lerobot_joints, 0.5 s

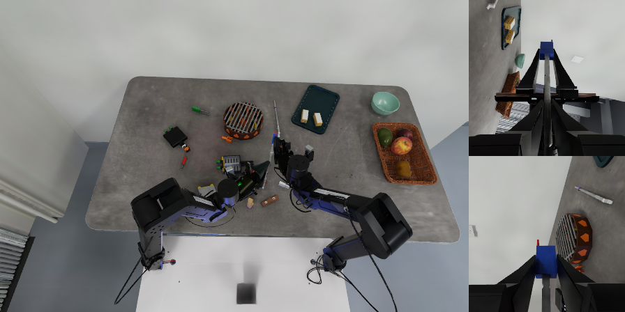R joints 32 84 33 43 16 85, 390 -115 175, 95 25 -20, -15 -19 -97, 24. L joints -57 104 37 70 -10 -103, 288 -77 184, 70 -71 3, 16 20 97, 8. Camera -126 47 979, 49 -1 -87, 1 -100 2
{"right_j1.pos": 32.3, "right_j2.pos": 84.0, "right_j3.pos": 32.7, "right_j4.pos": 43.1, "right_j5.pos": 15.9, "right_j6.pos": 84.6, "right_grip.pos": 27, "left_j1.pos": -56.8, "left_j2.pos": 103.7, "left_j3.pos": 36.6, "left_j4.pos": 70.3, "left_j5.pos": -9.9, "left_j6.pos": -103.5, "left_grip.pos": 9}

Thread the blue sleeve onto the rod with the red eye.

{"right_j1.pos": 32.3, "right_j2.pos": 84.0, "right_j3.pos": 32.7, "right_j4.pos": 43.1, "right_j5.pos": 15.6, "right_j6.pos": 84.6, "right_grip.pos": 0, "left_j1.pos": -53.1, "left_j2.pos": 108.2, "left_j3.pos": 42.9, "left_j4.pos": 68.1, "left_j5.pos": -6.6, "left_j6.pos": -103.3, "left_grip.pos": 0}
